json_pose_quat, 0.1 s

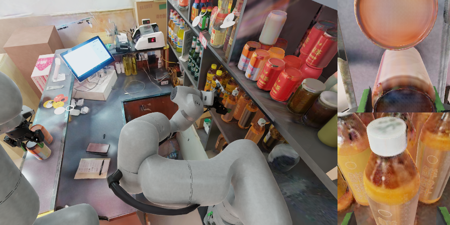R 476 -488 428, -1 -90 -44, -100 0 1, 88. L 483 501 393, -1 -1 -100, -1 -100 1, 65. Camera -129 6 1144, 65 -18 -74, -26 -97 0
{"right": {"position": [0.476, -0.488, 0.428], "rotation": [0.377, 0.601, -0.600, 0.370], "gripper": 0.088}, "left": {"position": [0.483, 0.501, 0.393], "rotation": [0.006, 1.000, -0.006, -0.007], "gripper": 0.065}}

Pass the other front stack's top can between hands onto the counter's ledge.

{"right": {"position": [0.480, -0.512, 0.418], "rotation": [0.373, 0.604, -0.601, 0.367]}, "left": {"position": [0.483, 0.503, 0.390], "rotation": [0.002, 1.000, -0.005, -0.001], "gripper": 0.045}}
